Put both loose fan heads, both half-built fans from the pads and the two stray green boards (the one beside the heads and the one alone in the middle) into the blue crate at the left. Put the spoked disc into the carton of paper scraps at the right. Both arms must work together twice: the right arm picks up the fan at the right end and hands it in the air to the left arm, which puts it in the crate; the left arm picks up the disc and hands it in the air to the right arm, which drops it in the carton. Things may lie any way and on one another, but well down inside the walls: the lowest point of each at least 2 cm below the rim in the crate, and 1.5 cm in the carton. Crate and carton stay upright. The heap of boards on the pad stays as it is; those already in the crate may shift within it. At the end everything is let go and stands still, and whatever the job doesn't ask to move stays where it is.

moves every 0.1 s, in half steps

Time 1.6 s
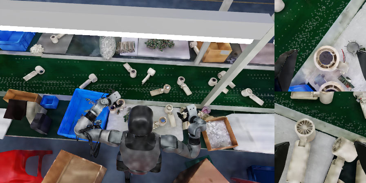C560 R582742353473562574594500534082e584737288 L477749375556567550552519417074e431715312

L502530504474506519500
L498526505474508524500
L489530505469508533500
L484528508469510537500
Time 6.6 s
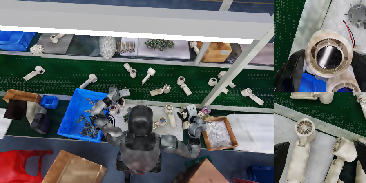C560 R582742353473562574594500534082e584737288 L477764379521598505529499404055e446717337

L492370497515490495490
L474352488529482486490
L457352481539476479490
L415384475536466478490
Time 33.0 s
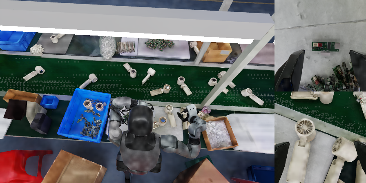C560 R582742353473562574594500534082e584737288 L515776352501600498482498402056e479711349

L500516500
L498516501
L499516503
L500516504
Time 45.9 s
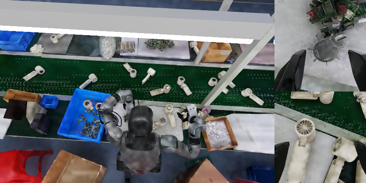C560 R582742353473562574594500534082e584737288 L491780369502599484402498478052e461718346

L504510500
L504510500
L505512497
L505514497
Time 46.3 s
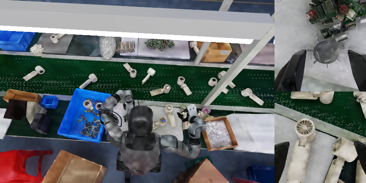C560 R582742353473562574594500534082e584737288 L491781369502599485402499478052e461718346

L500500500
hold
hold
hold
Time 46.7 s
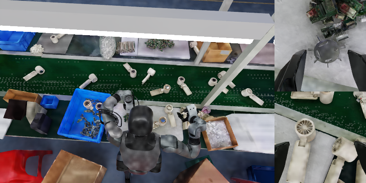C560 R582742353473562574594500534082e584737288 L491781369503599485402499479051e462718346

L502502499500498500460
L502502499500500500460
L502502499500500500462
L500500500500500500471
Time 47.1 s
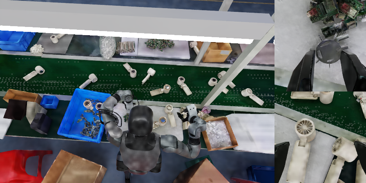C560 R582742353473562574594500534082e584737288 L491781369503599485402500478030e461718346

L501502497500500500471
L501502497500502500471
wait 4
R492502502506496495500 L501476497500498500490
R487504504515492490500 L503450496499496498490
R484508512524488482500 L533432480488478484490
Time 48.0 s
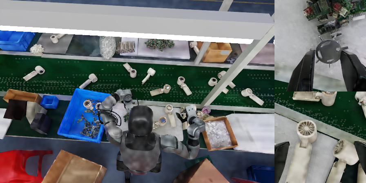C560 R580743354472558576593496537082e582740287 L490777369503599485403498475030e459716346

R485512520528486475500 L562430463478462468490
R479516530532484469480 L587442449466448461490
R473518535534482468480 L599452448459444460490
R455518535539482466489 L608450452450442464490
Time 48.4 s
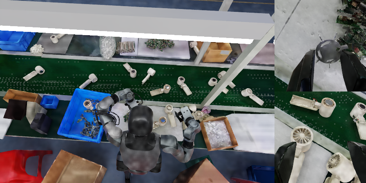C560 R577746358474547584587475541063e574746283 L503768360528591469416507446030e457714345

R442516532541482465500 L606442458445442469490
R420508523544482463500e447520459 L606428467439446474490
R406498516547482464500e448512456 L601420474435448476490
R394486498551480469500 L596414487431452477490
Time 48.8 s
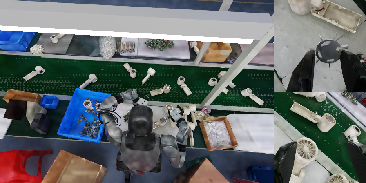C560 R565749362475531592577448538063e565750276 L521758354552571452438492422030e461716346

R390472484553478472500 L587414500430452478490
R402464467549478477500 L579422513432456479490
R413458458544478481500 L570432522433458481490
R435458458538478486500 L559448525442464481490
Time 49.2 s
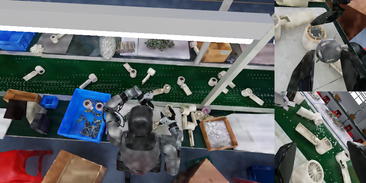C560 R551745356468510594564429529063e557748267 L534748355571544445457464417030e469717348

R450460462531480492500 L551458527450468484490
R466470476522484496500 L541464520467476487490
R476478487516488497500 L538464510477482489490
R486486494510492497500 L525472506489490492490
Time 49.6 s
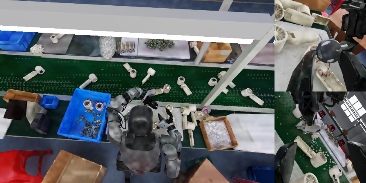C560 R547741352461501592557422525063e557746264 L541744358580529448467449420030e473719348

R491492495506496499500 L514480502495496494490
R494494496 L507486501
R493494499 L507486501
R493494499 L504486500
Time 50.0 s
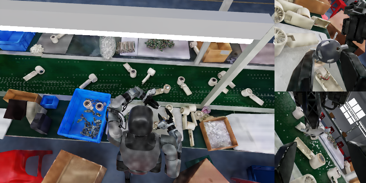C560 R546741352460500592556421524063e557746264 L542744358581528448468448421030e474720348

R495494498 L504486500
R495494498 L504486500
R495494498 L504486503
R495494498 L504486503
R495494498 L504486500
R495494498 L504486500
R495494498 L505486502
R495494498 L504486503
R496494500 L504486500
R496494500 L504486500
R496494500 L504486500
R495496498 L505486502
R495494498 L504486500
R493494499 L504486503
R495494498 L504486500
R496496500 L505486502
R496496500 L505486502
R496496500 L504486503
R496496500 L504486500
R497496499 L504486500
R497496499 L504486500
R497496499 L504486500
R486500513500500504500 L504486500
R478506528 L504486500
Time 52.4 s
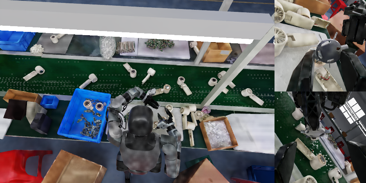C560 R545740353460498592558422524063e556747265 L542744358581528448468448421030e474720348

R473508540 L504486500
R474508543 L504486500
R482508536 L504486503
R484508527 L505486502
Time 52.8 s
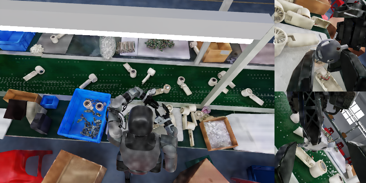C560 R541741360460498592559422523063e555751272 L542744358581528449468448421030e474720348

R490508516498500501460 L505486502
R495504507498498501460 L505486502
R496502502500498500460 L504486500
R501496502503502501470 L502490499
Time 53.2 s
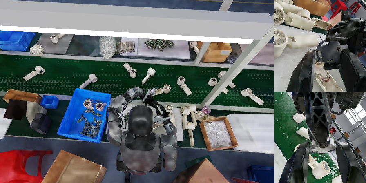C560 R540742361459500591558423526031e555752273 L542743359581528449468448421030e474720348

R501496502503502501470 L502490499
R501496502503502501470 L503490501
R501496502 L502490499
R501496502 L503490501
R501496502 L503490501
R501496502 L503490501
R501496502 L502490499
R501496502 L504490498
R501496502 L504490498
R501496502 L502490499
R501496502 L502490499
R501496502 L502492499
L502492499
L502492499
L502492499
L502492499
L502492499
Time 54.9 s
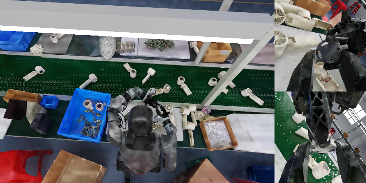C560 R540742362460499591558423525031e555752273 L542743359581528449468449421030e474719349

L502492499
L502492499
L502492499
L502494499
L502494499
L502494499
L501496497
L501496497
L501496497
L501496497
L501496497
L501496497499502498529
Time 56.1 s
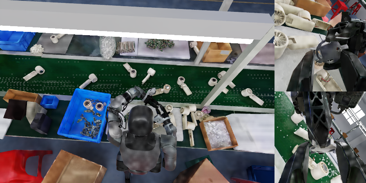C560 R540741362460498592559423524030e555752274 L542743359582527449468449420032e474719349

L502496499499500498529
L502498499499500498523
R496500497 L501500502502500499505
hold
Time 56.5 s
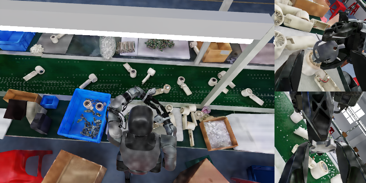C560 R541741362461498592559423524030e555752274 L542742358581527448467448421057e474719349

hold
hold
R519504484495502503490 L501506502508498507500
R539506470491506504490 L499510498514498515500
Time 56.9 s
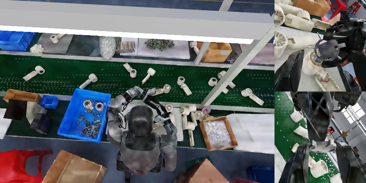C560 R542742361461500592559423524030e556751272 L542742359581529449468450420057e474718349

R586504466481514516490 L509526487525500533500
R619502471472522525490 L519540475532500543500
R654504479465530534490 L527554469539502552520
R670506480461534539490 L528562466541502558520
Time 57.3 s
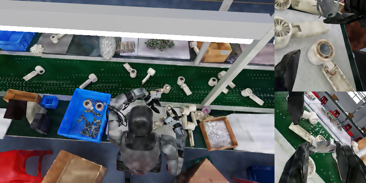C560 R563743356472512595572436529030e561747268 L546749354569558457478460411072e477713349

R679510476459536540490 L522562472546498562510
R681512471459538540490 L514560478546496562500
R682512463459542540490 L504552476543496557500
R683512456461544539490 L500546478541494553500e576494474
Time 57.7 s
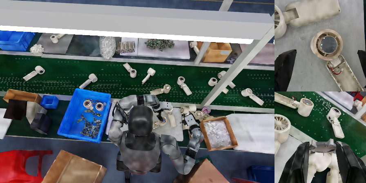C560 R593747351487534593588461526030e573741269 L550758348542588477487481403077e491707346

R681516446461550539490 L494538487537492544500e565502473
R679518438462554536490 L497528490531492536500
R671524427461560534490 L495520504526492525500
R667528418460564532490 L496518502516494519500
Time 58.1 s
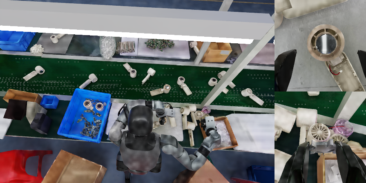C560 R622752341505556582599484505030e583732274 L551763344524597493490496401077e501708342

R650536410460566528490 L495512509510496511500
R637542405459568522490 L495506509505496506500
R605548414463560516490 L495504509
R581548423466554512490 L496502506
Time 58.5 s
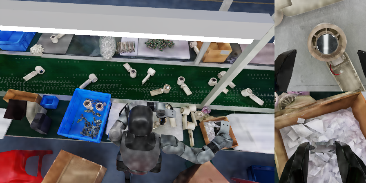C560 R642760328523575563596495472030e589724281 L551764344520598496491498400077e503708340

R553540444475540508490 L496502506
R536532456480530505490 L496502506e499488498
R522516472489516501528 L498502505e499488498
R515500484495508498528 L498502505
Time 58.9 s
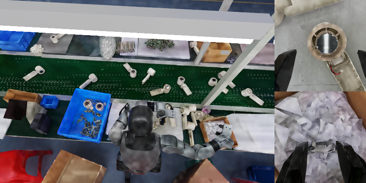C560 R647766322528581551591495459043e590723285 L550764344520598496491498400077e503706340

R512490492498504496524 L496504506
R511490495498504496506 L499502507
R510490493 L497502508
R509488496 L497502508
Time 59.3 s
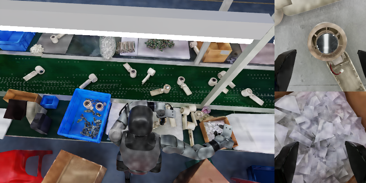C560 R647767322528582550591495458058e590723285 L550764344520598496491498400077e503706340

R509488496 L499502507
R509488496 L499502507
R509488496 L499502507
R510488497 L499502507
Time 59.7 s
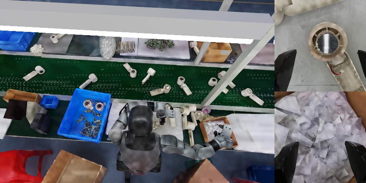C560 R647767322528582550591495458058e590723285 L550764344520598496491498400077e503706340

R510488497 L499502507
R511490495 L498502505
R510490493 L498500505
R511488495
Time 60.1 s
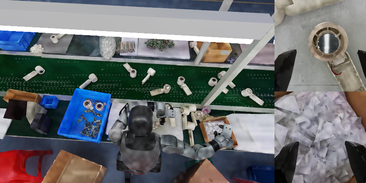C560 R647767321528582550591495458058e590723285 L550764345520598497492498400077e503706340

R509488496 L497500504
R509488496 L497500504
R509488496 L497500504
R510488497 L498500505
R510488497 L499500503
R509488496 L499500503
R509488496
R509488496
R510488497
R510488497
R509488496
R509488496
R509488496
R510488497
R510488497
R509488496
R509488496
R509488496
R510488497 L505518497
R510488497 L510534493
R509488496 L515546495
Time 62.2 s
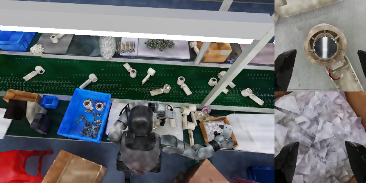C560 R647767321528582550591495458058e590723285 L551768343520598495492497400077e504709340

R509488496 L514546502
R510488497 L512538506
R508488498 L508532507
R509488496 L504518505502500499460
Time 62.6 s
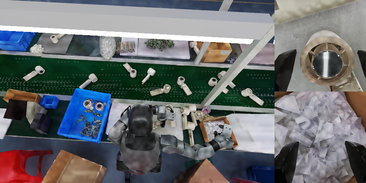C560 R647767322528582550591495458058e590723285 L553774343520598497492498400070e506713338

R509488496 L504508503502500499460
R509488496 L501502502502502499460
R509488496 L501502502500502500460
R509488496 L502502499500502500460
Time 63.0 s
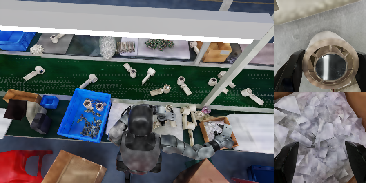C560 R647767322528582550591495458058e590723285 L553775344520598496492498400055e506713338

R510488497 L501502502500500500460
R502468504497496499500 L487486511502498499490
R494450510495492498500 L473468517503494501490
R462438536485478501500 L442448532
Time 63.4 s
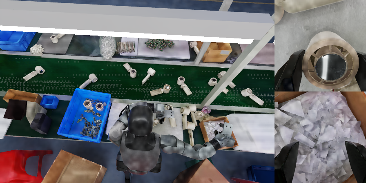C560 R645763323526583549592493462058e591721286 L549771348520598498496499400055e501711341

R435434563480468505500 L421436538499498498490
R405444584477456507521 L397428549503496496490
R387462588475452508521 L389426547503498496490
R373482588475448508511 L386426544505498496490
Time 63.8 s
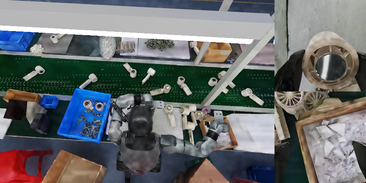C560 R628755338510591541599493491077e592715289 L530759359522598501503501400055e482703347

R371492582476446505500 L383426547507496497490
R368506572479444501500 L379430547511490495490
R369514565481442498500 L377434544512488497490
R368520557483442497500 L370442538512482497490
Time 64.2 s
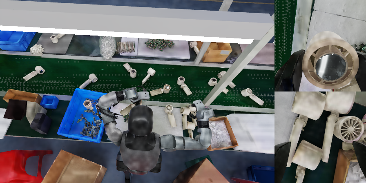C560 R603756353494595532595496530078e592713299 L506746368525596509514506401055e460695342

R370520553484442494500 L368446535513480498490
R378524546486444494500 L359458526511476499490
R391522541489448490500 L354466519510476502490
R413518535491458491500 L350482506505474506490
